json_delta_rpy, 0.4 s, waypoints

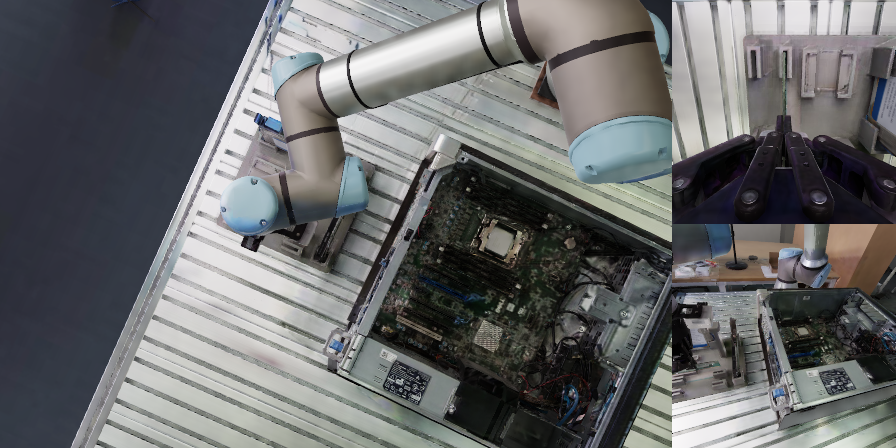R 457 -410 94, 0 0 -100, -100 0 0, 1. Camera 481 -278 1494, -4 -2 -100, -40 92 0

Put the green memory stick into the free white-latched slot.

{"arm": {"position": {"x": -2.0, "y": 15.3, "z": 60.0}, "rotation": {"roll": -0.1, "pitch": -0.1, "yaw": 0.0}, "grip": 0.00}}
